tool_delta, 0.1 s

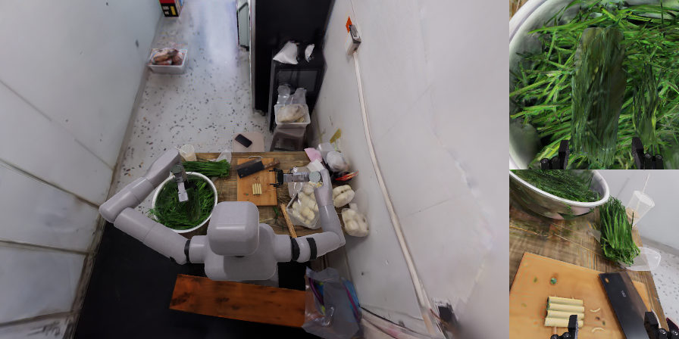R 115 1139 532, -89 42 17, -4 -45 89, 70. L -369 1146 448, 1 98 -18, -95 -5 -30, 69. Camera 1332, 1 89 46, 100 -1 0

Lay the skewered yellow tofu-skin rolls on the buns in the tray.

R489496515514495484500 L500500500500500500501
